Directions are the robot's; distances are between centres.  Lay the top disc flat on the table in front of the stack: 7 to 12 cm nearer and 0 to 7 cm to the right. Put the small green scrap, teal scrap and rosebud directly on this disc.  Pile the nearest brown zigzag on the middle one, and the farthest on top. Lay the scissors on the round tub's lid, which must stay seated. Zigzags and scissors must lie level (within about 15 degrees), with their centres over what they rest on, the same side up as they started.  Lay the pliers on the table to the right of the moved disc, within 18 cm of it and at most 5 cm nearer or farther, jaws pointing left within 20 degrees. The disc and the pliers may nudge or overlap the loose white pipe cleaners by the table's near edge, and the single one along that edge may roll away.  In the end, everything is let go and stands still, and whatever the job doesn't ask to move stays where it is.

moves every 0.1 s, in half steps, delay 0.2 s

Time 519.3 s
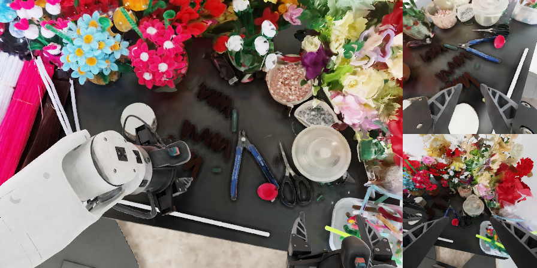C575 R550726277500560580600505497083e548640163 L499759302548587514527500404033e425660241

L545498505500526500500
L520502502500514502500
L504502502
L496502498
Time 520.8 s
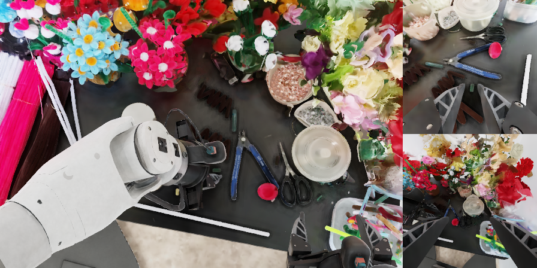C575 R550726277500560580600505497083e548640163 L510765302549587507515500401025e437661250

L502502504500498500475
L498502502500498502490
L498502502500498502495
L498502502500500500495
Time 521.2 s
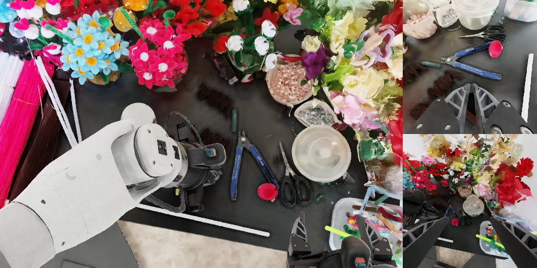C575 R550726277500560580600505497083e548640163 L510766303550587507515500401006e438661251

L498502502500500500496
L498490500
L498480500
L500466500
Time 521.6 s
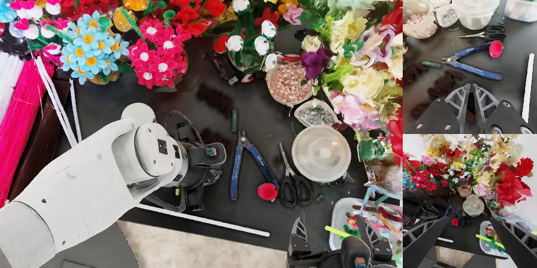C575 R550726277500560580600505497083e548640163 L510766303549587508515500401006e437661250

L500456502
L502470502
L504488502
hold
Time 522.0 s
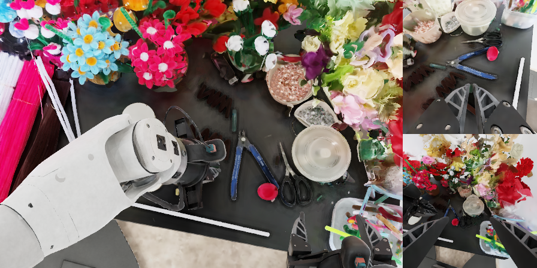C575 R550726277500560580600505497083e548640163 L510760303549587508515500401006e433661248

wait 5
L479500496500492500496
L459500492500486500496
L434502487500480500496
L422498486500478500496
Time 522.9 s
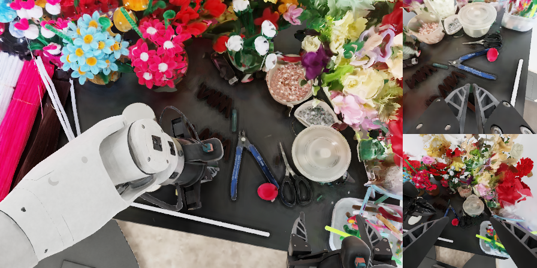C575 R550726277500560580600505497083e548640163 L506759302549587510520500402006e429660245

L412500483500476500496
L412498485502474500496
L426502486502476500496
L442506488500478500496
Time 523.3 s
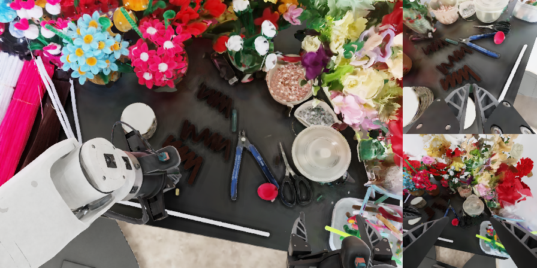C575 R550726277500560580600505497083e548640163 L487759299546587519538500407006e420659235

L465516492500484500496
L477526496500490500496
L492526499
L498522500
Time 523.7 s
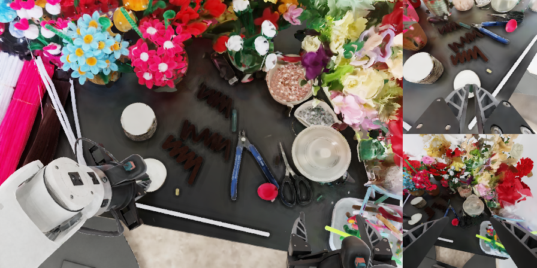C575 R550726277500560580600505497083e548640163 L478762297543587524548500413006e417657229

L502510504502500500514
L504502500502500500510
L506500499500500500506
L506500499
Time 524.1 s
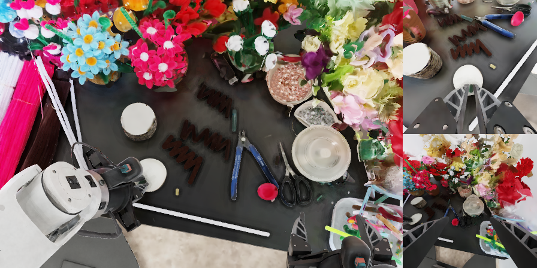C575 R550726277500560580600505497083e548640163 L477765297543587525549500413015e418658229

L506500499
L506500499
L504500500
hold
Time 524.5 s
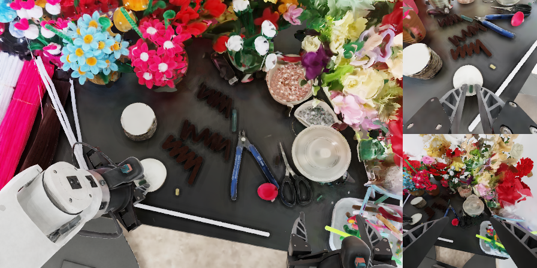C575 R550726277500560580600505497083e548640163 L478765297543587525549500413015e418658229

hold
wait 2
R483510510496492498484 L500486500
R466520520494484497484 L500472500
R445528536491478495475 L480462500502492498500
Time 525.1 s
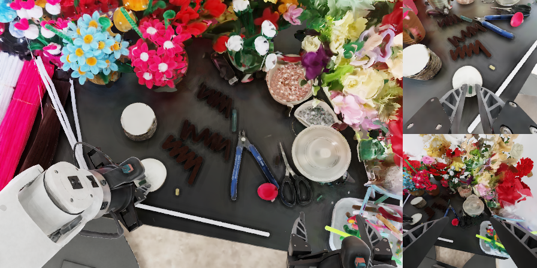C575 R549727278498562579600504499076e548641165 L479764297543587524549500413015e418658228

R434536541489474493482 L462460500502482498500
R419540553489472493484 L427468498502474500500
R412548558487470493491 L407472498504470498500
R404548562487468495500 L397478497502466500500
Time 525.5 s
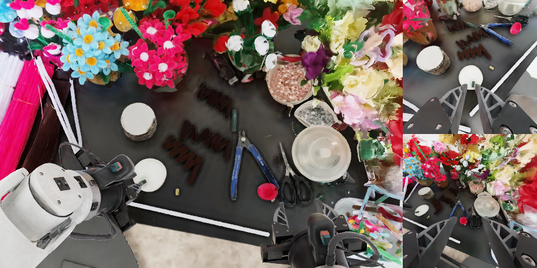C575 R536735285488569572599500516048e550648174 L472756297542586530559500419015e413655221

R404550562487466493500 L405480498502466500500
R404550562487466491500 L421482498504468498500
R404548562487466493500 L433486497504468498500
R416542557487466493500 L449490497502472498500
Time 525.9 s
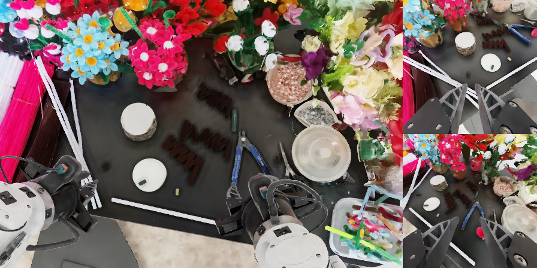C575 R516746297476577559592498540043e549658193 L452752296534585541577500436015e410650211

R427540552487468491500 L458490498502476500500
R440532543489472493500 L476494501502488500500
R449526536489472493500 L494498499
R465522526491476493500 L496498502
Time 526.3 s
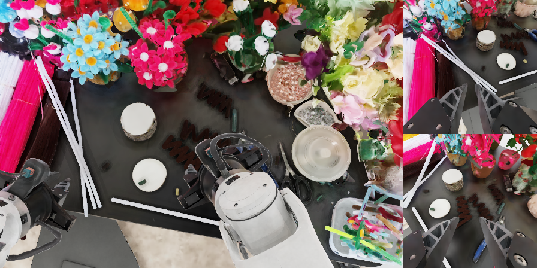C575 R500754306467583545580499560043e546662213 L444751296528584547586500449015e410648206

R471516525493480495500 L496498500
R483510512496490496500 L496498500
R495500509 L494498501
L496500500
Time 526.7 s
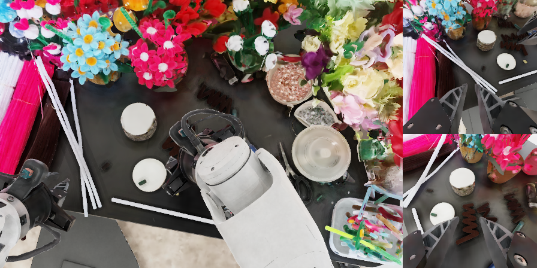C575 R494758310465586536571500570043e544662225 L444751296528584547586500449015e411648205

hold
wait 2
R498514502
R498530502
R502532502
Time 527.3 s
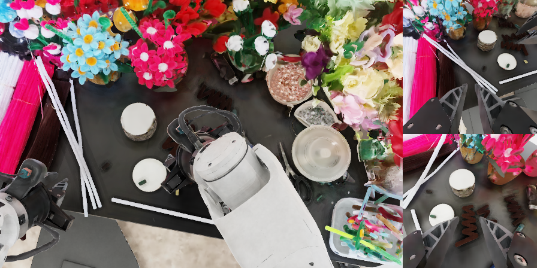C575 R493759311465587536571500570043e543661228 L444751296528584547586500449015e410648205

R504528502
R502520502
R500516500
R500508500500502500478
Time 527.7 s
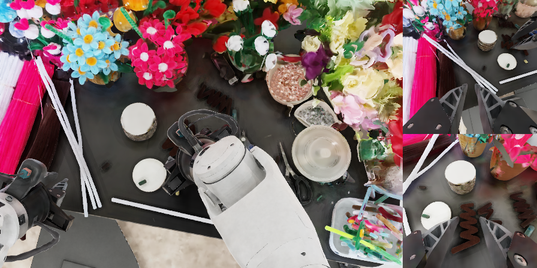C575 R493765311465587536571500570043e541661231 L444751296528584547586500449015e410648205

R500502502500502500478
R500500500500502502488
R500500500500502502491
R502502498500502500492
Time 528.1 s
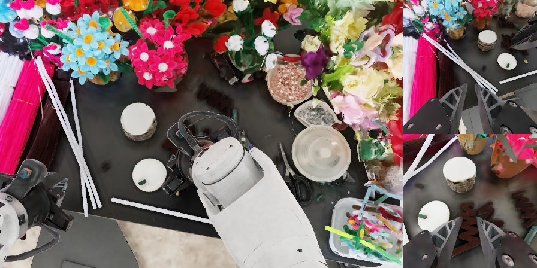C575 R493766311465587536571499570030e540661232 L444751296528584547586500449015e410648205

R502502498500500500492
R500490498
R500478498
R500466500
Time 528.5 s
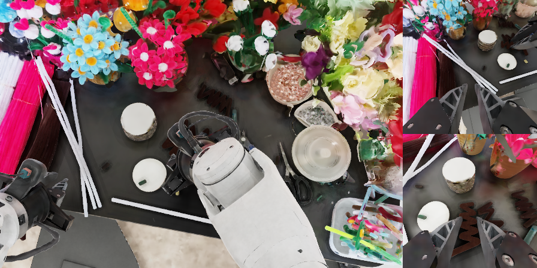C575 R493765311465587536572500570030e540661231 L444751296528584547586500449015e410648205

R500458500
R500472500
R500492500
hold
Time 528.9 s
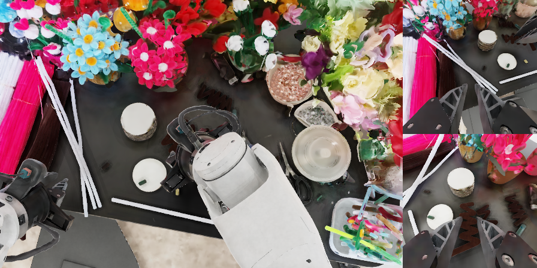C575 R493759311465586536572500570030e543661228 L444751296528584547586500449015e410648205

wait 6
R515498510500498500490
R533496523500494500490
R546496537500492500490
R549498541500492500490
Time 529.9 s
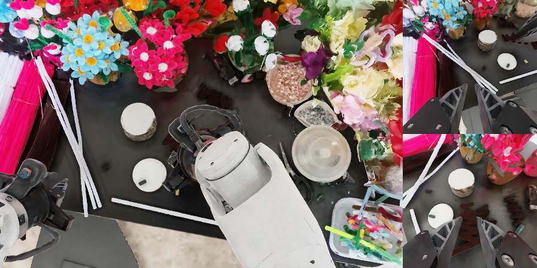C575 R496758312464587535570500572030e545661229 L444751296528584547586500449015e410648205

R535510530
R522522520502496498490
R507522507
R501516506
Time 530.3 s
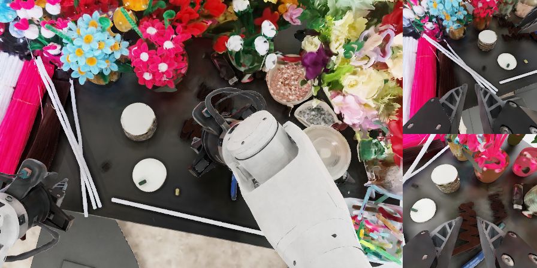C575 R504761317463587533566500575030e547660235 L444751296528584547586500449015e410648205

R496508504500500500514
R497500506500502500514
R497496506500502502509
R496496504
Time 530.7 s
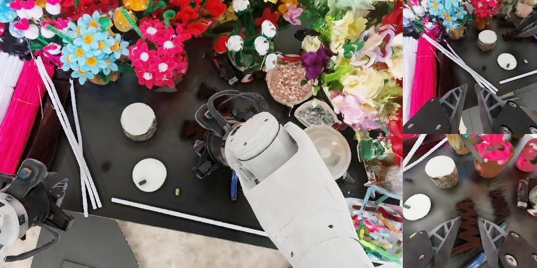C575 R504764318463587533566500575041e546659238 L444751296528584547586500449015e410648205

R496498504
R496498504
R496496504
R498498502
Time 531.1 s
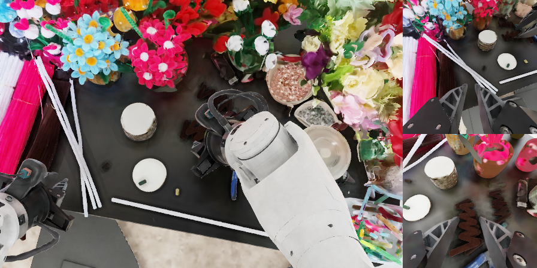C575 R504764318463587533566500575042e546659238 L444751296528584547586500449015e410648205

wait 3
R500480502
R500460502
R519460492498506496485
R538470482493512493485
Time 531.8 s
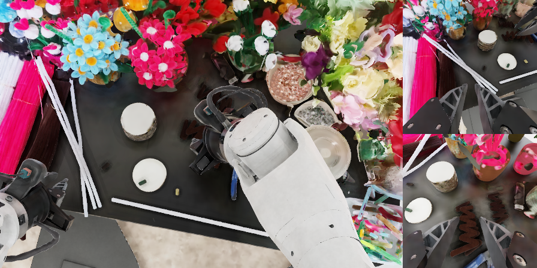C575 R504759319463587533567500574042e548659236 L444751296528584547586500449015e410648205

R562490473489518489485
R577506470485522490492
R575512470485522488500
R566510477485524488500
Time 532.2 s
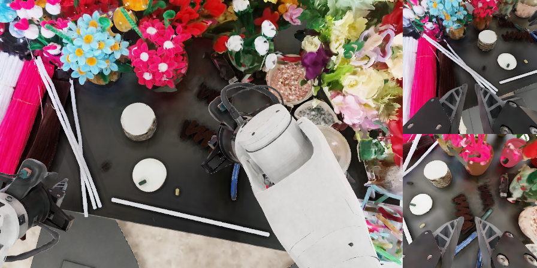C575 R515756314473592530576501565022e552660230 L444751296528584547586500449015e410648205

R548508481487520489500
R539506484491516491500
R517504490496508496500
R504502496
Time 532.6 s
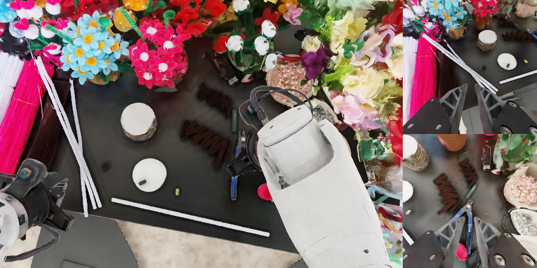C575 R526758311484596525584500554021e553661228 L444751296528584547586500449015e410648205

hold
hold
R498502496
R498502496
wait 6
R500516500
R498530500
R502530502
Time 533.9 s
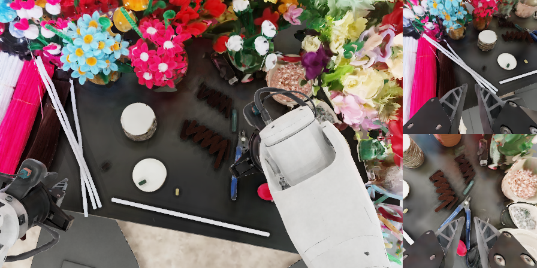C575 R527759309485596524585500553021e552661228 L444751296528584547586500449015e410648205

R502524504
R505518506
R503514506
R503506506500500498479
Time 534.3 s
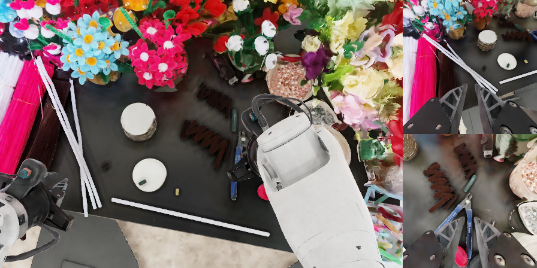C575 R527765309485596523585500553021e550660230 L444751296528584547586500449015e410648205

R502502504500500498479
R502500504502500500492
R502498504502500500492
R504500502500500498492
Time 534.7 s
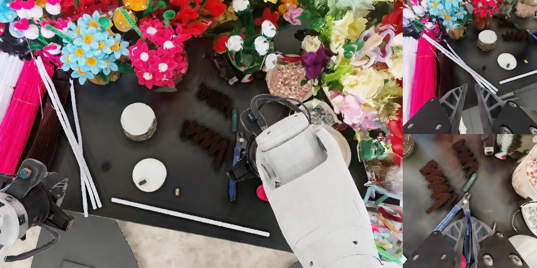C575 R527766310485596523585500553009e549660232 L444751296528584547586500449015e410648205

R505492508
R504484516
R502476518
R503472514
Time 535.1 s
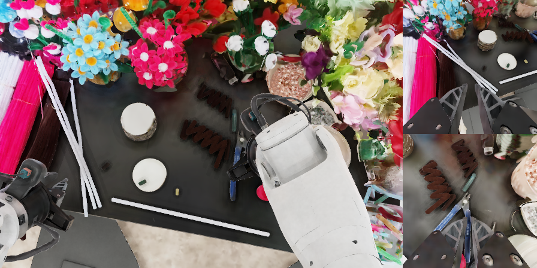C575 R527765310486596523585500552009e550660232 L444751296528584547586500449015e410648205

R503470508
R500472504
R500484502
R500494500
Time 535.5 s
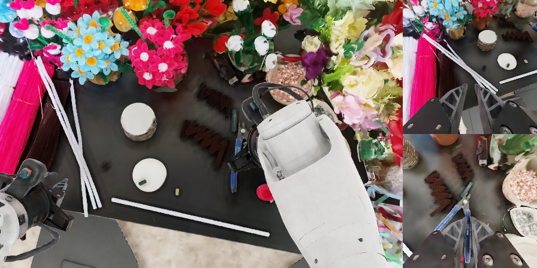C575 R527759312486596523585500552009e551660231 L444751296528584547586500449015e410648205

hold
hold
hold
hold
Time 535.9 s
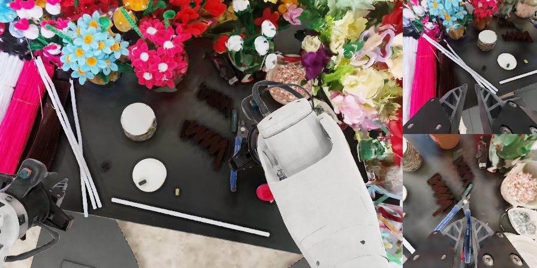C575 R527758312486596523585500552009e554660231 L444751296528584547586500449015e410648205

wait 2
R500482500500482500492
R500464500500466500492
R503438508502452500492
R497422506502444500492
R476462482504436500492
R451510457504432500492
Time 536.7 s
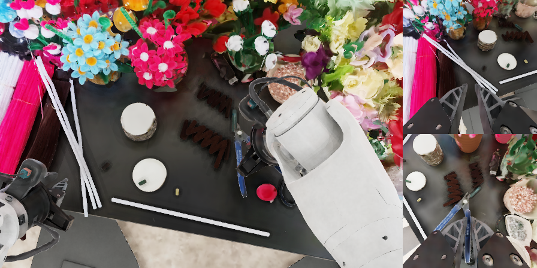C575 R527748311478596516564502577009e563657233 L444751296528584547586500449015e410648205

R448546443500432498492
R459556454500434498492
R470554467500440498492
R477546474500444500492
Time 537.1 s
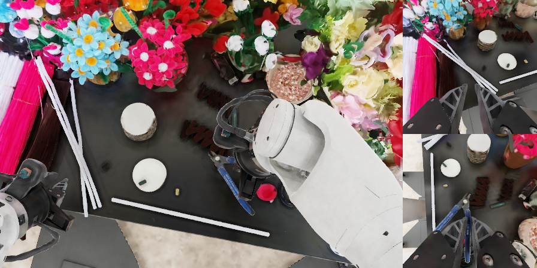C575 R518753302473596507524500597009e567655237 L444751296528584547586500449015e410648205

R489538487500460500492
R493534495500472498492
R496528500500486498492
R498522504
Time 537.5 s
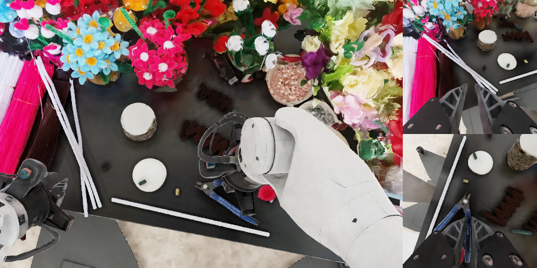C575 R513763296473596496485500599009e561654243 L444751296528584547586500449015e410648205

R500512504500500500514
R498502504502500500509
R499498506502500500505
hold
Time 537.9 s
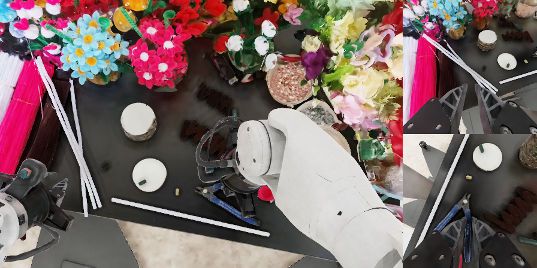C575 R513766297473596495484500599018e558654246 L444751296528584547586500449015e410648205

hold
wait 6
R498484500
R498466500
R508464497500516504515
